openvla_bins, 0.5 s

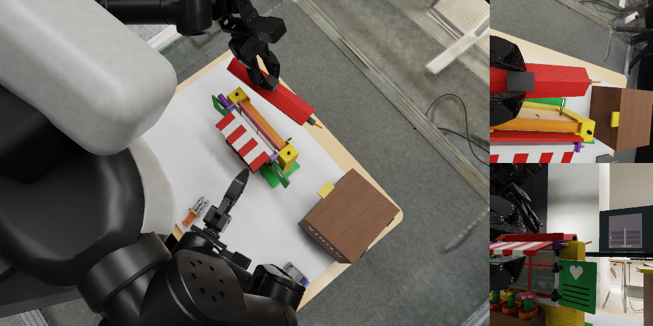R 2 29 977, 52 -84 18, 3 23 97, 29. L 69 -210 982, 43 57 70, -63 74 -21, 25. Camera 1142, 0 -25 -97

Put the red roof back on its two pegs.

128 128 128 128 128 128 83 116 162 80 129 135 150 0
